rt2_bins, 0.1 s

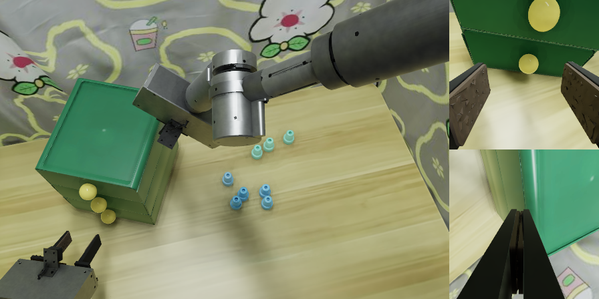R 518 85 268, 33 33 -89, 47 76 45, 0. L 397 294 104, 77 -39 -51, -36 -92 16, 56. Camera 132 64 897, 45 -10 -89, -22 -98 0

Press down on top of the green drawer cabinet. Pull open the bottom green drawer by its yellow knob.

0 133 141 128 125 125 136 255 129 124 117 133 123 124 73
